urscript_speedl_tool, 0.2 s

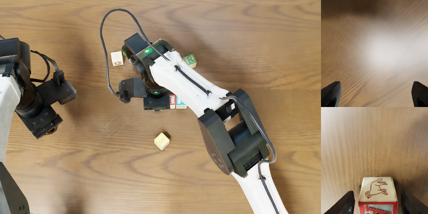R -5 891 333, 1 100 -2, -2 3 100, 46. L -277 791 249, 0 100 -2, 65 -1 -76, 69. Camera 914, 0 94 34, 100 0 0

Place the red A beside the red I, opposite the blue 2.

speedl(in_tool([0.004, 0.003, -0.041, -0.07, 0.05, 0.00]), a=5) # right
rq_move(54) # right
speedl(in_tool([0.000, 0.000, 0.000, 0.00, 0.00, 0.00]), a=5) # left
rq_move(54) # left
